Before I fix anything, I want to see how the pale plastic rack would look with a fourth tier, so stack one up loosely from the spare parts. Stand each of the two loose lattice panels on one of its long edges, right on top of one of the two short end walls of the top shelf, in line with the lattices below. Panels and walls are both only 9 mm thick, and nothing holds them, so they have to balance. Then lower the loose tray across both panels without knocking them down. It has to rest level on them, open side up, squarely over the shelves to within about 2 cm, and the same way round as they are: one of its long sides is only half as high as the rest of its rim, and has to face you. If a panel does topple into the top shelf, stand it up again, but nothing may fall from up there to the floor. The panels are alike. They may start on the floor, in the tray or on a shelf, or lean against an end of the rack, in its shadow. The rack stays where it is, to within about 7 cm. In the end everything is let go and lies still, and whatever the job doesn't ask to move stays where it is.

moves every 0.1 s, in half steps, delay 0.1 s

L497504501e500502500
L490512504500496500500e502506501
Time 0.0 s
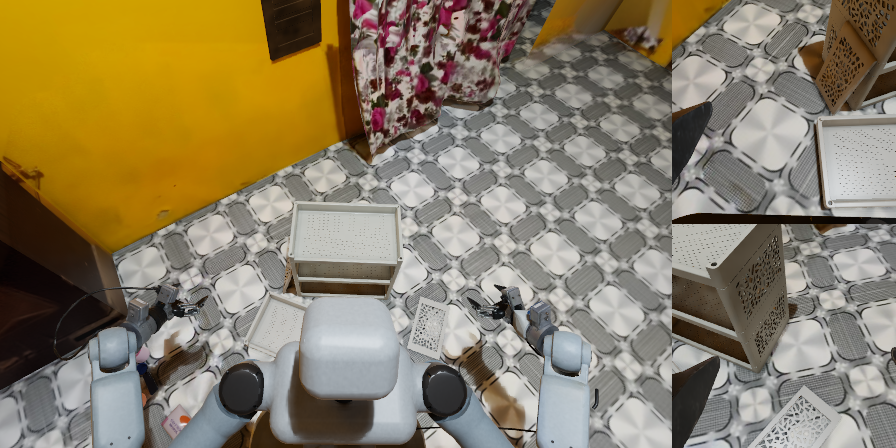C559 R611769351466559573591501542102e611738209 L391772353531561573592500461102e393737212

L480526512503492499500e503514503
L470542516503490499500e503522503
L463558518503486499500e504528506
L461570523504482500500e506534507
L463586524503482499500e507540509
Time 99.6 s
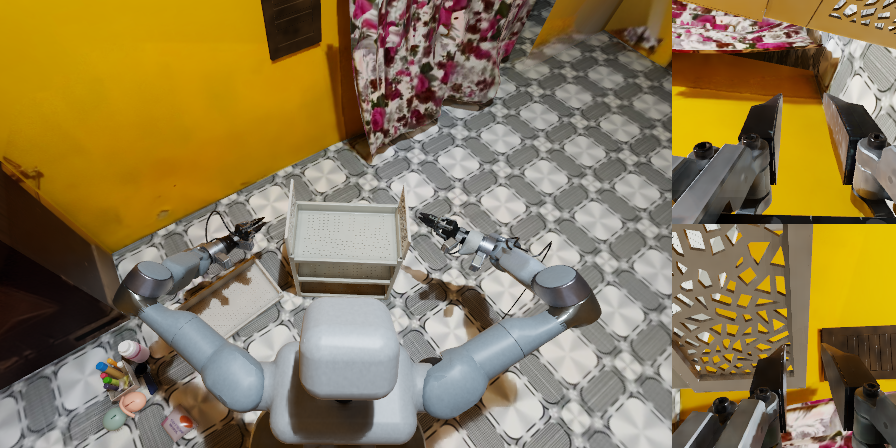C559 R571762414416501555498400499024e629693315 L430805433566522572507593465024e379713326

L413694427441460496500e477556465
L420692397436462492500e477552461
L432680374436464488500e479548460
L444666355437466486500e480542458
L456644345438468484500e481536456
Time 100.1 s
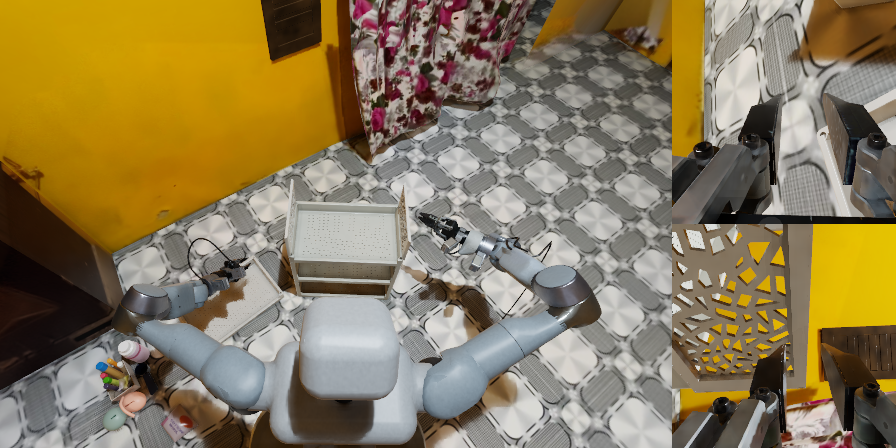C559 R571762414416501555498400499024e629693315 L409853409543559568531561427024e374726317

L471618344441472481500e483530457
L486592352448474479500e486524460
L494570364454476480500e487520463
L502548382462480481500e489514468
L509530407471484482500e491510473
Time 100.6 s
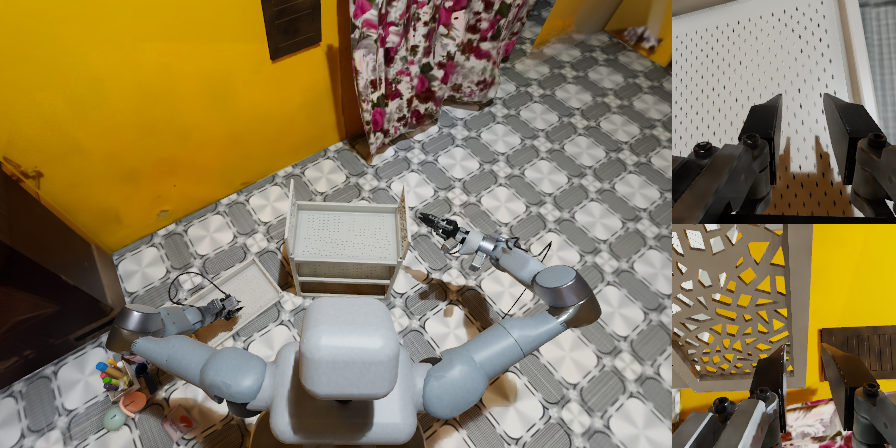C559 R571762414416501555498400499024e629693315 L402878372541579545557516419024e370733307

L510518433480488486500e495506481
L506510464488492491500e497504490
L505502487495498496500e500502496
L506498502
L502498505
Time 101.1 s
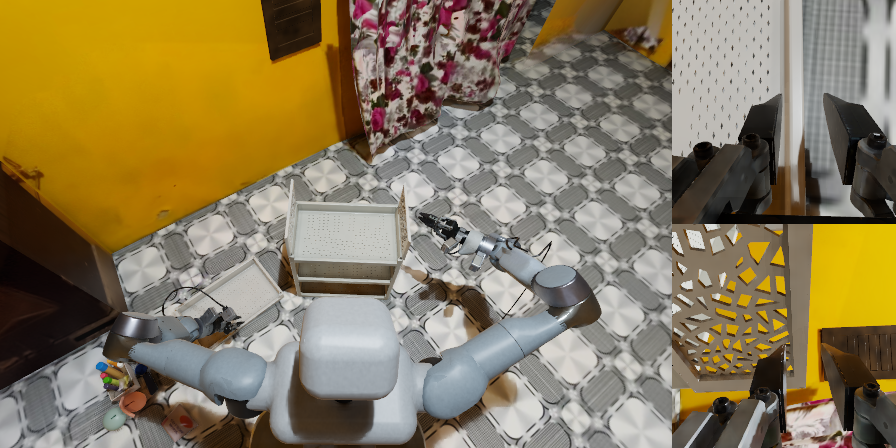C559 R571762414416501555498400499024e629693315 L404882359545581537563500422024e369734303

L502500501
hold
L501512503500500500512
L501524503500500500512
L502528501500500500509
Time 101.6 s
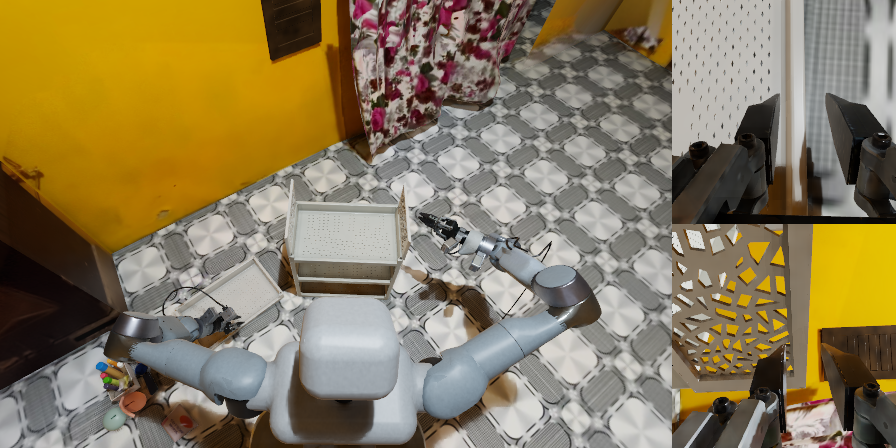C559 R571762414416501555498400499024e629693315 L404883360545581537563500422030e370735304

L499526502
L499524502
L501522503
L499520502
L499514502
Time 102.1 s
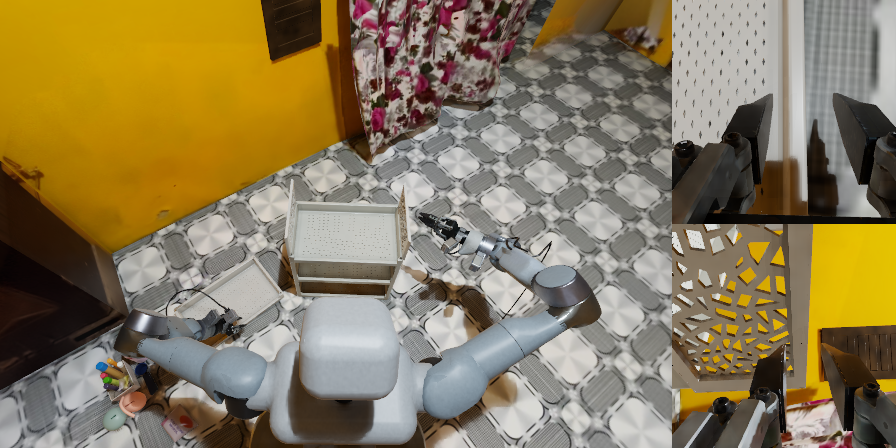C559 R571762414416501555498400499024e629693315 L404890359545581537563500422036e372740307

L501512503
L501512503
L503514503
L501512503
L501510503
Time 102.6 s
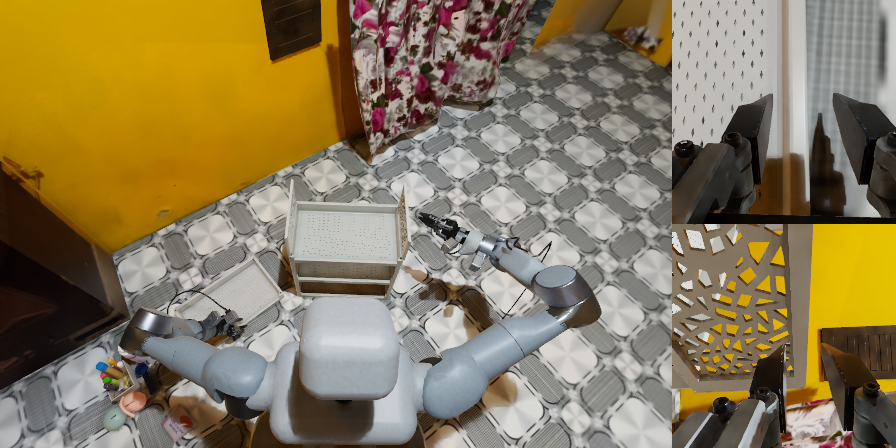C559 R571762414416501555498400499024e629693315 L404893359545581537563500422036e374743309

L500508504
L501508503
L503508503
L504508501e499510491
L504508501e499510491
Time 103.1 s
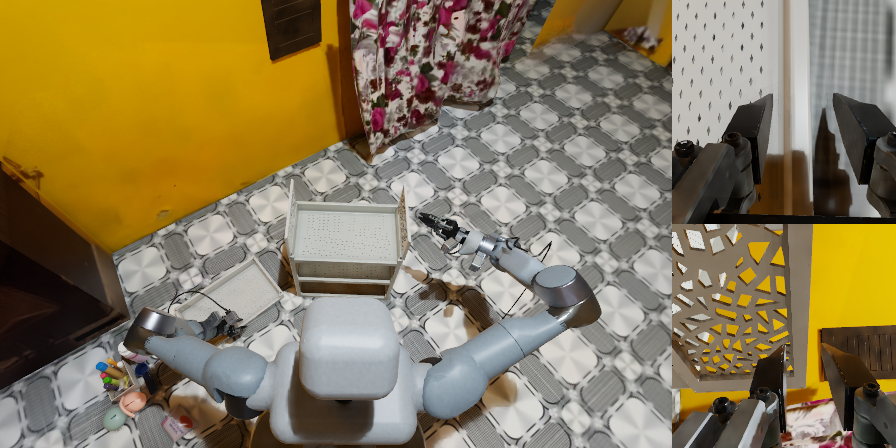C559 R571762414416501555498400499024e629693315 L404895360545581537563500422036e375745310

L499508502
L499510502
L503510503
L504510501
L502508501
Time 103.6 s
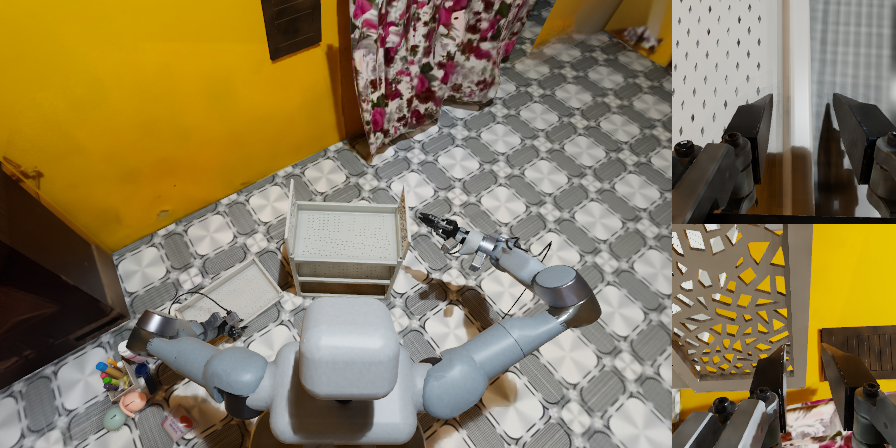C559 R571762414416501555498400499024e629693315 L403898360545581537563500422036e376748309

L502504501
hold
L503498503
L503498503
L503500503
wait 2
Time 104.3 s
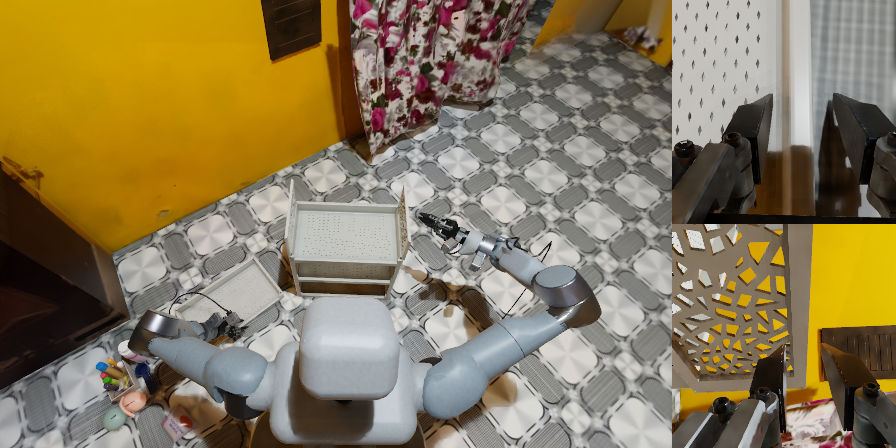C559 R571762414416501555498400499024e629693315 L404898360545581537563500422036e376749309

hold
hold
L500500500500498500464
L500500500500498500464
L501500498499500502475
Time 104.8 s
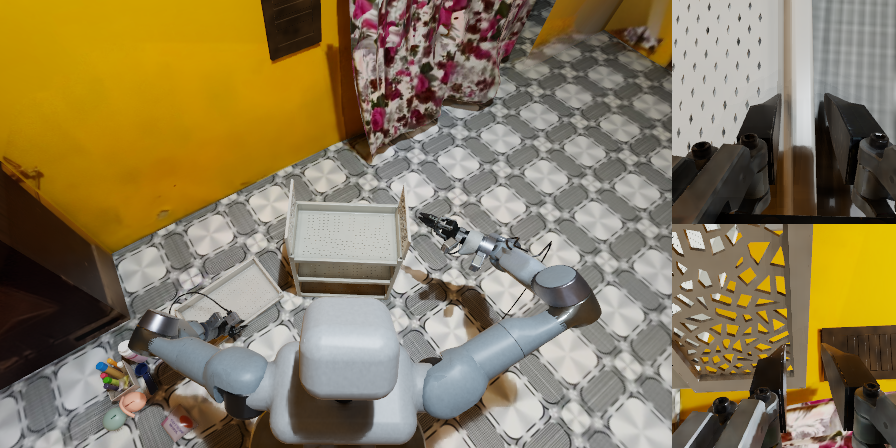C559 R571762414416501555498400499024e629693315 L404898360545581537563500423017e376749309

L499500497499500502493
L501500498500500500492
L499500497500500500492
L498490499
L498480499
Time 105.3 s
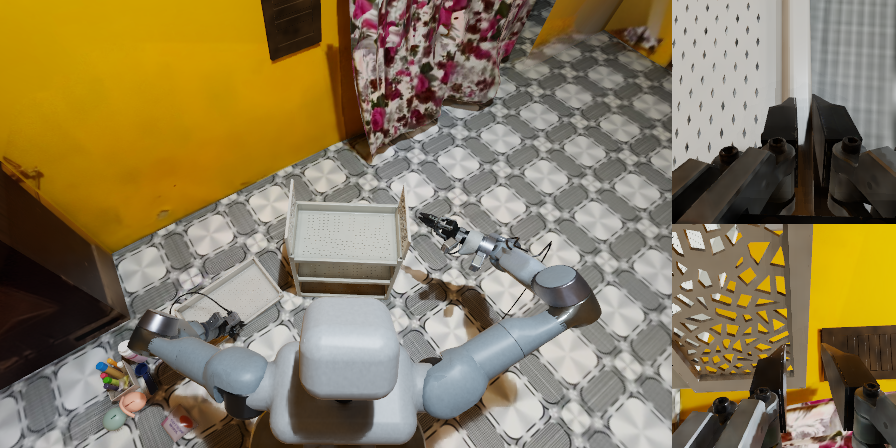C559 R571762414416501555498400499024e629693315 L404898360545581537563500423009e376748309

L499470502
L504468506
L505466509
L504466506
L502466505
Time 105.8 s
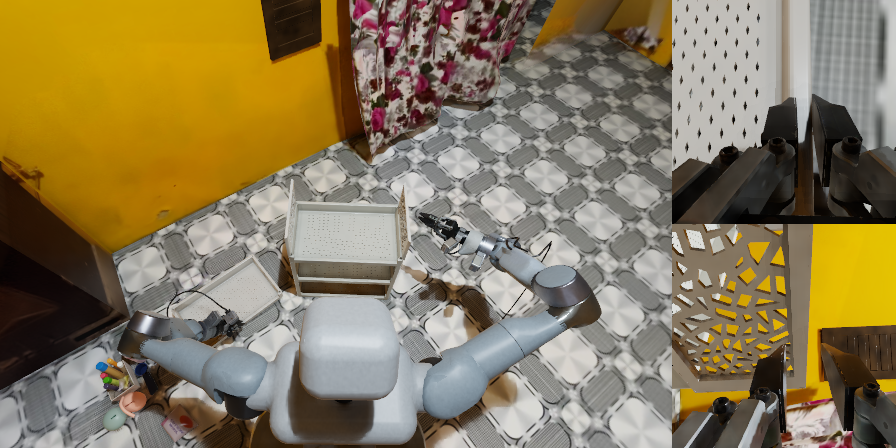C559 R571762414416501555498400499024e629693315 L403892359544582537563500423009e373742307

L502480505
L504490506
L505498504
L502498505
L500498504
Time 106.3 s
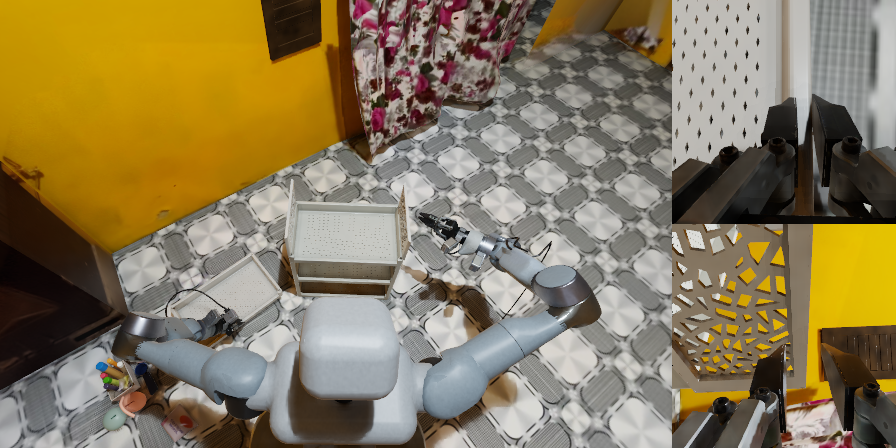C559 R571762414416501555498400499024e629693315 L404888359545581537564500423009e371739305

L500498504
L500498504
hold
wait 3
L499496508e499498502
L498482527e499490504
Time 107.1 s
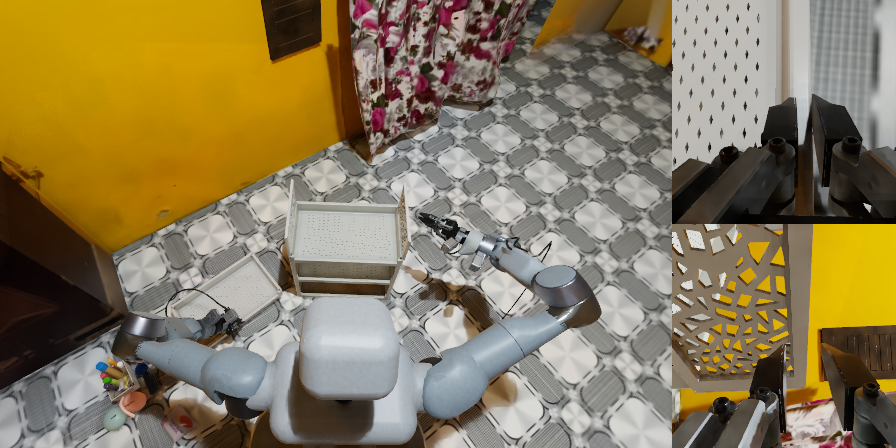C559 R571762414416501555498400499024e629693315 L404888360545581537564500423009e371739305

L498462555502502501492e496478505
L495438584503502503492e494468504
L497414606505502504492e492458503
L499386627508502501492e491450501
L499364633508500501492e491446496
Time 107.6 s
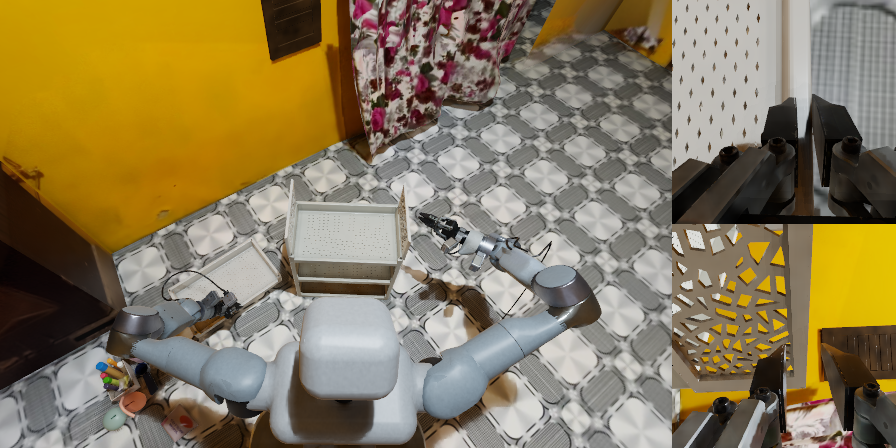C559 R571762414416501555498400499024e629693315 L402875376543583537562502422009e370732306

L497344632508500501492e489442489
L501322627509498499492e490444483
L504304620510498497492e490446477
L505292605508498497492e490450472
L510284588509496495492e491456468
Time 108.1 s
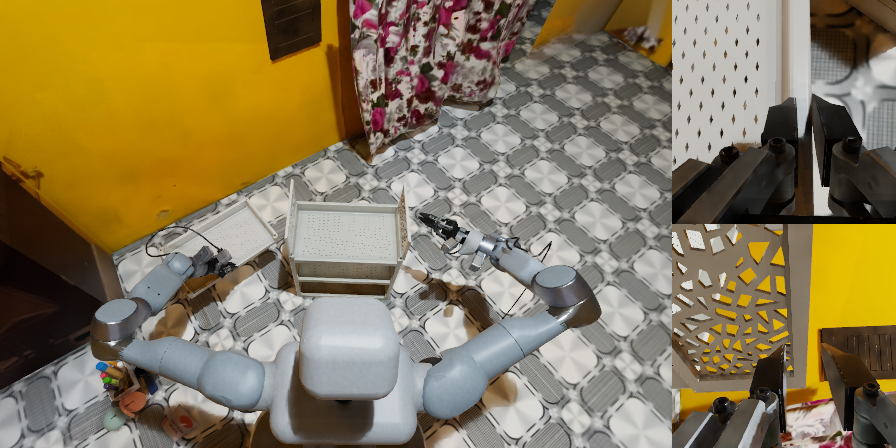C559 R571762414416501555498400499024e629693315 L401835404542582540563505423009e367719302

L513280570512496492492e491462462
L518284548510496491492e490468460
L519296529508496490492e493476463
L522306515511498489492e493484463
L520324504511500489492e494490467
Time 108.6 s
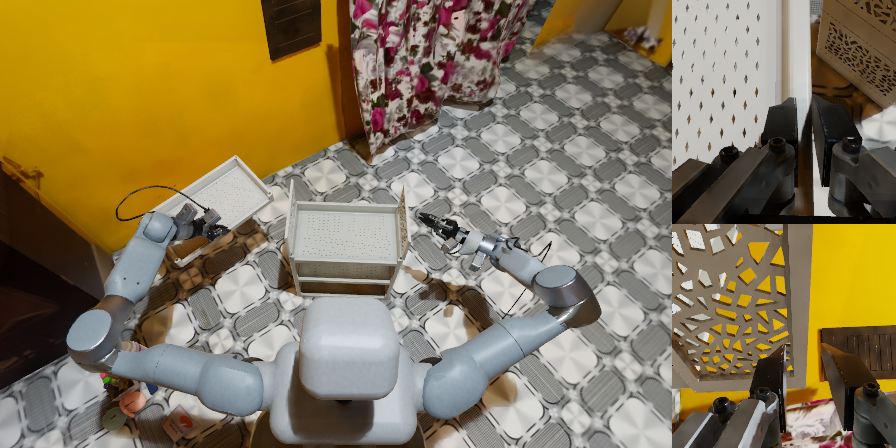C559 R571762414416501555498400499024e629693315 L404785416546576545567504426009e365711293

L519350495508500490492e496494473
L519378490506500491492e495498479
L514408491506500491492e498500484
L509444495504500495492e498500488
L503476497e498500493
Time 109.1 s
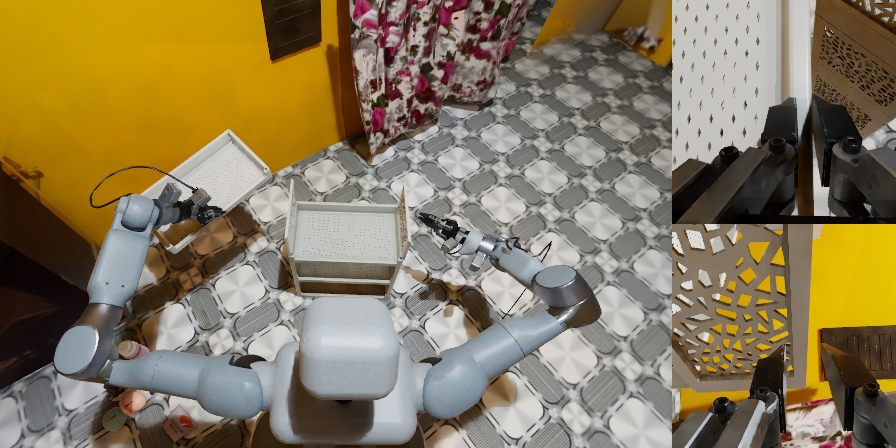C559 R571762414416501555498400499024e629693315 L408755414551571549567503426009e364710288

L505494498
hold
hold
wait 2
L510496502500502500492e501496503
L541484505502510501492e504482517
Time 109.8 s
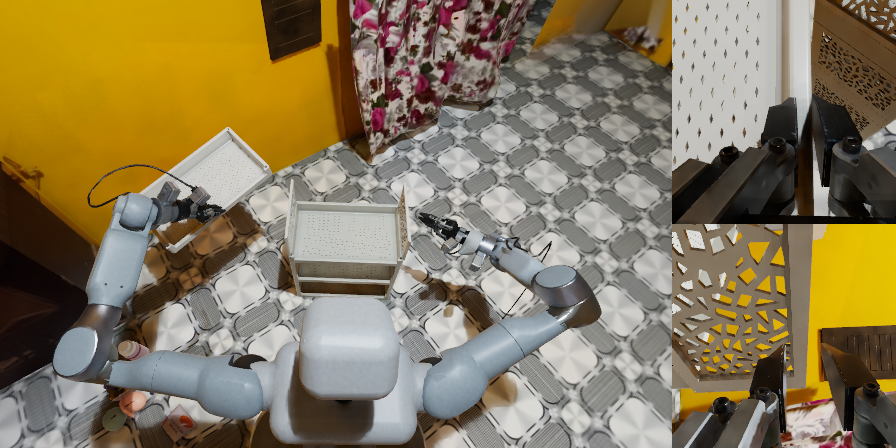C559 R571762414416501555498400499024e629693315 L409753414551570549567503426009e365708288

L586470511504520501492e511462537
L627458510504530501492e521440556
L657452504503538503492e532422566
L675454494502542505492e546406574
L688458478500544504492e559396573
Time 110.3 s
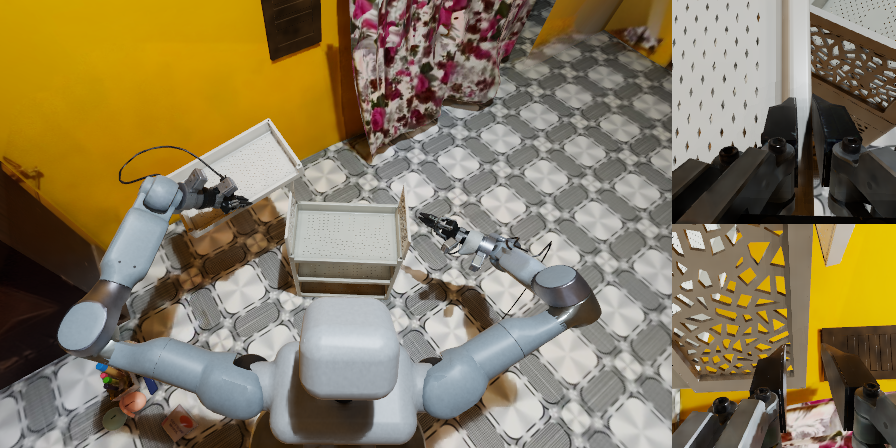C559 R571762414416501555498400499024e629693315 L437744416561570538549505413009e370696299

L686466464499542508492e576388569
L678476452496540509492e590386561
L667486444496538511492e603386554
L648498441495532513492e613392541
L629506440495526513492e618400528
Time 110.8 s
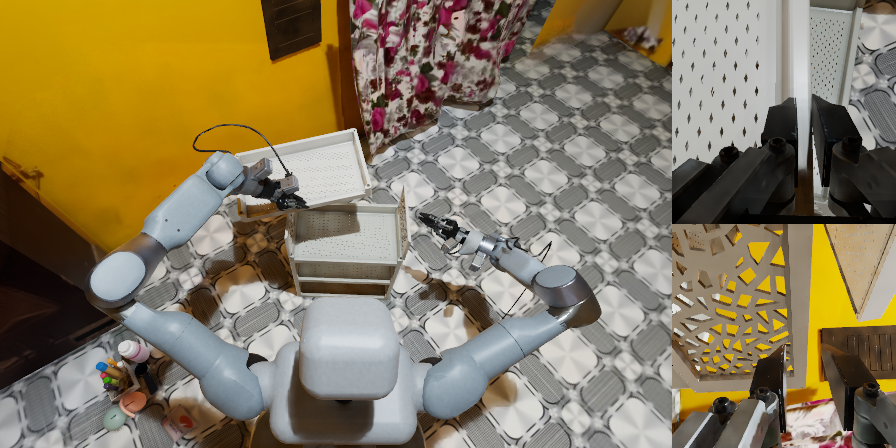C559 R571762414416501555498400499024e629693315 L483737404566574513515504401009e391669315

L610514445496522511492e620412518
L588520453496518511492e615426509
L566520464497512512492e603442502
L550518472498508510492e588456496
L535512482500504506492e565468494
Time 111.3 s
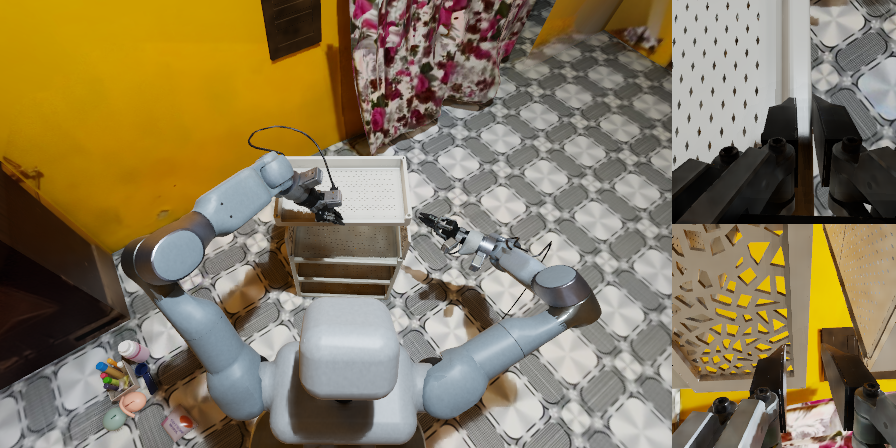C559 R571762414416501555498400499024e629693315 L508740391560580499498501400009e418650319

L516510491e538482496
L505504498e514494497
hold
hold
L499498504
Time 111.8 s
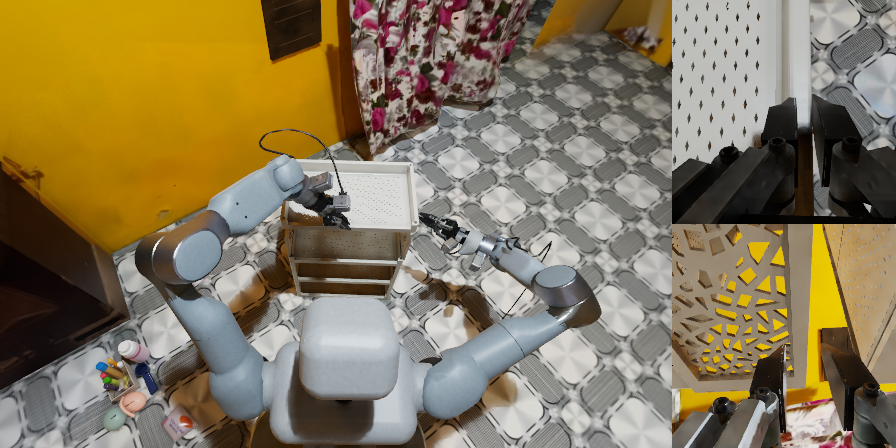C559 R571762414416501555498400499024e629693315 L512742389559581499497501400009e426646318

L499498504
L501498503
L501498503
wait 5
L500512500
L500522500499502502492
L497528497
L498528495e486514514
L499524497e480516513
L502522494
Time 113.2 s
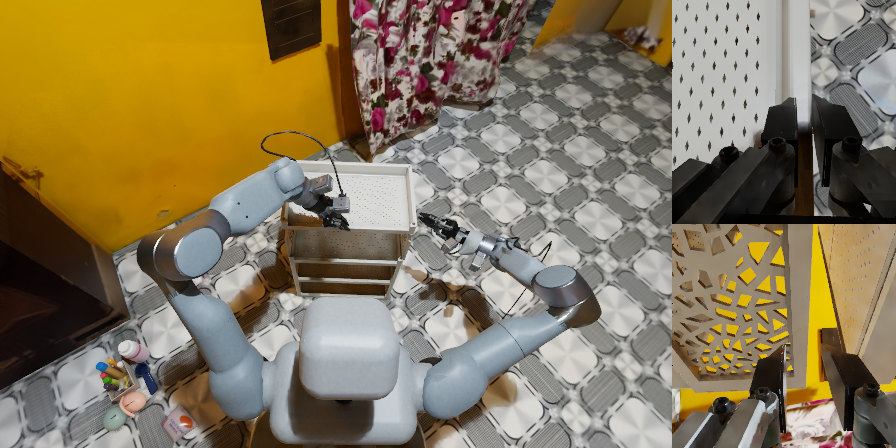C559 R571762414416501555498400499024e629693315 L511746390558582499496501400009e426647320

L503520493
L500518494
L500516494
L500516496
L500516496e484512509
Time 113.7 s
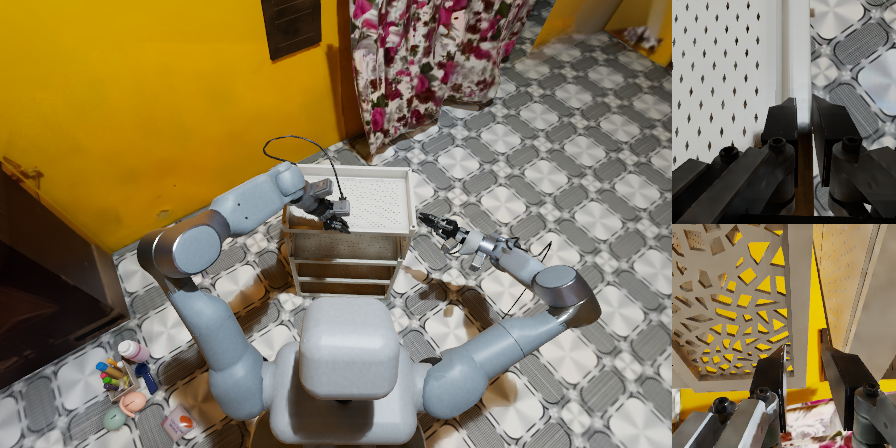C559 R571762414416501555498400499024e629693315 L512750390558581499496501400009e424649322

L497516497e484512509
L502512494
L502510494
L502510494
L500512494
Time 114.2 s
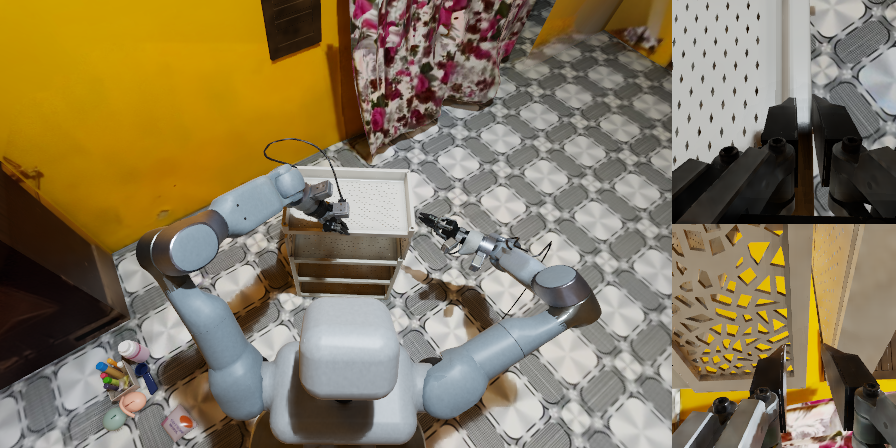C559 R571762414416501555498400499024e629693315 L511752390558581499496501400009e422651324

L500514494
L500514496
L500514496
L500514496e487510506
L498514495e487510506
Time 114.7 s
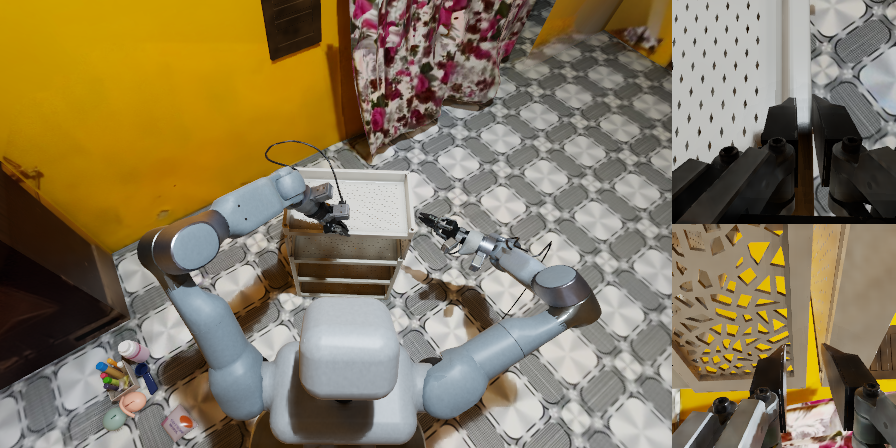C559 R571762414416501555498400499024e629693315 L512755390558581499496501400009e422652325

L500512494
L502508494
L502504494
L502502494
L502502494
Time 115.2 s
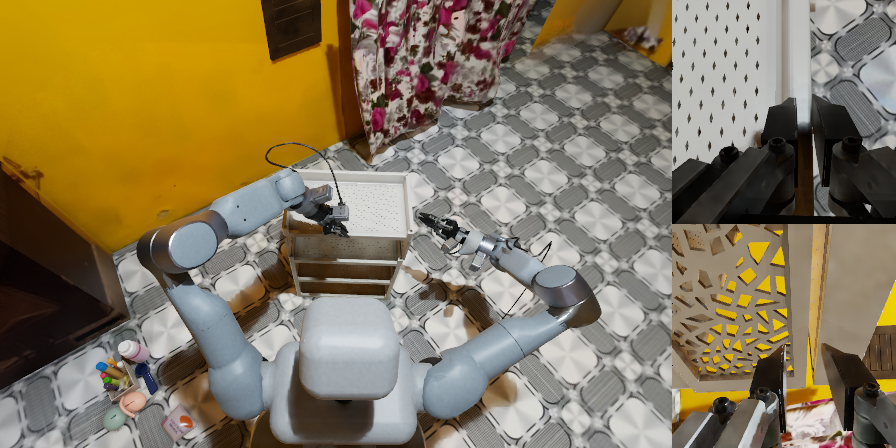C559 R571762414416501555498400499024e629693315 L511756390558581498496501400009e421653326

L501502496
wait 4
L501504498
L501506498
L500508500
L500508500
L498508499
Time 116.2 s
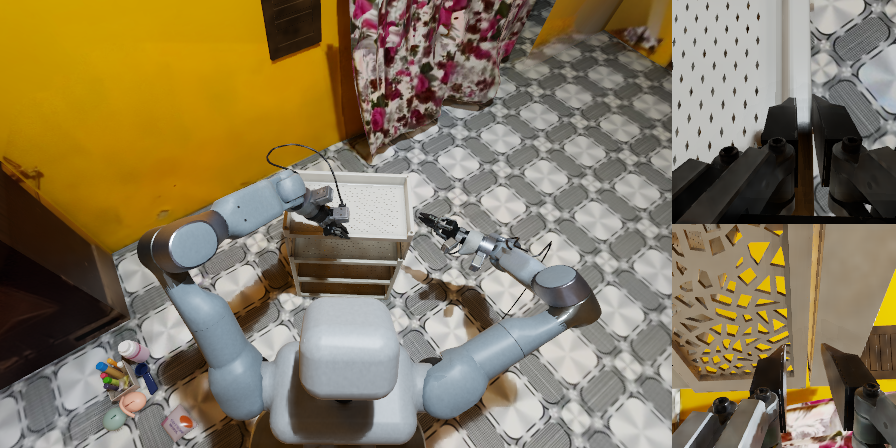C559 R571762414416501555498400499024e629693315 L512757390558581498496500400009e421653326

L498508499
L497508501
L497506501
L497504501
L497504501
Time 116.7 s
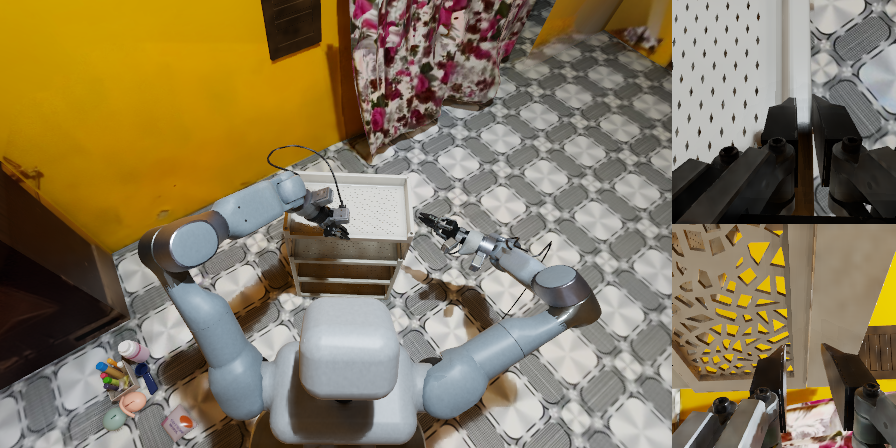C559 R571762414416501555498400499024e629693315 L512759389558581498496501400009e421654327

L497504501
hold
L498502499502498501528
L498502499502498501528
L499500497500500500523
L498502499498500499507
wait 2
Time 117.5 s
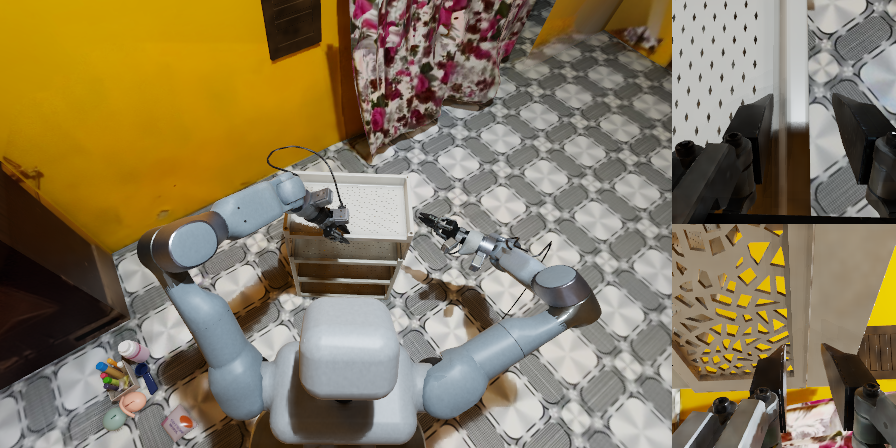C559 R571762414416501555498400499024e629693315 L512759389558581498496501400035e421654326

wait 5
L500488500
L500476500
L500466500
L502464501
L502476501
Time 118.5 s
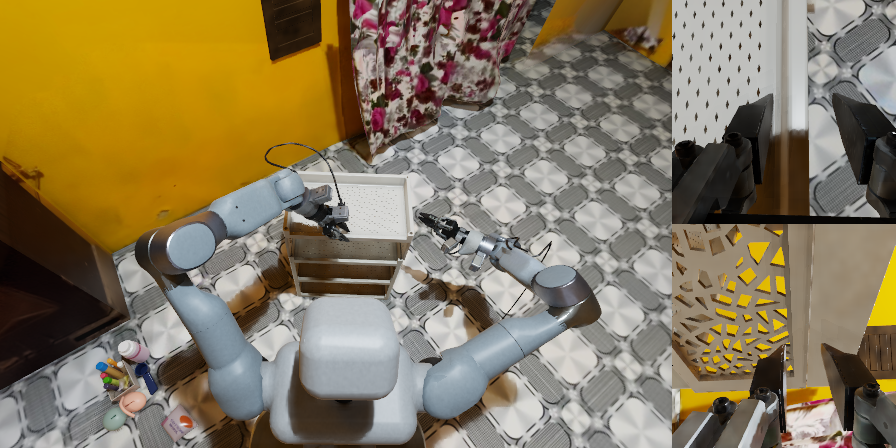C559 R571762414416501555498400499024e629693315 L511755389558581498496501400035e421653325

L502478501
L503474499
L502466501
L502464501
L503476499
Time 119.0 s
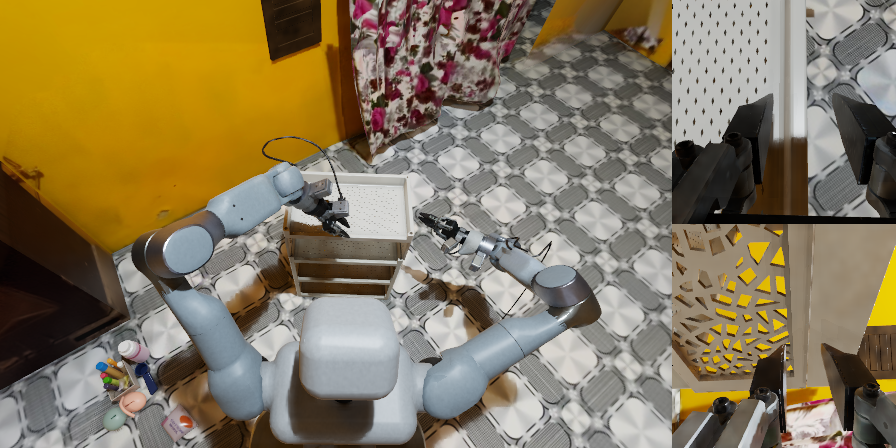C559 R571762414416501555498400499024e629693315 L511749390558581498497501400035e420651323

L503488499
hold
hold
hold
hold
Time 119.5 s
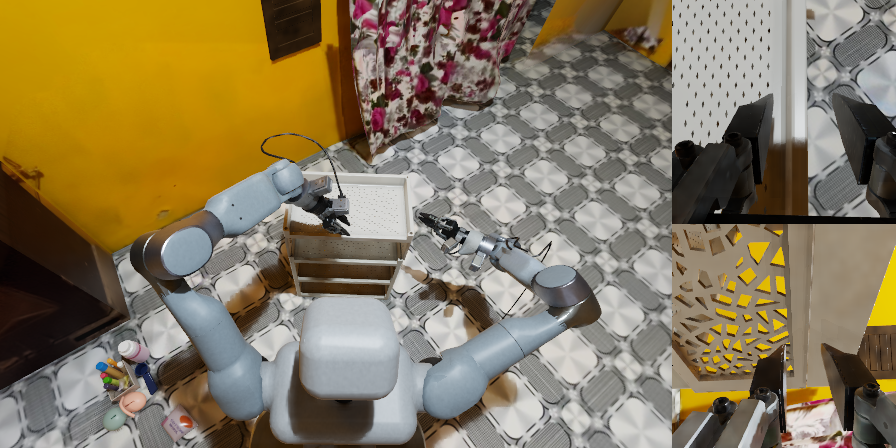C559 R571762414416501555498400499024e629693315 L511746390559581499497501400035e420650322

hold
hold
hold
hold
hold
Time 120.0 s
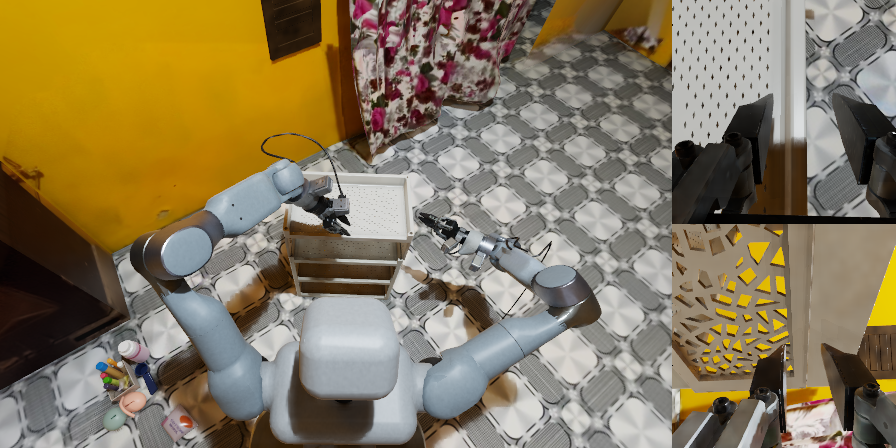C559 R571762414416501555498400499024e629693315 L511746390558581499496501400035e421650322

hold
hold
hold
hold
hold
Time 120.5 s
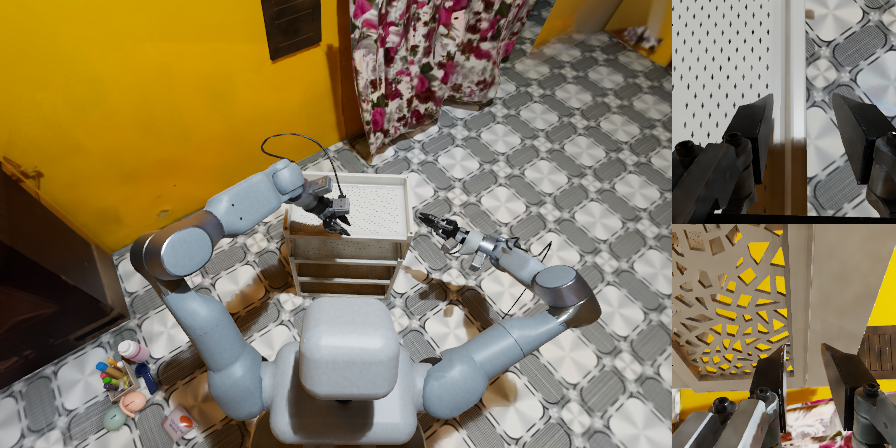C559 R571762414416501555498400499024e629693315 L511746390558581499496501400035e421650322

done
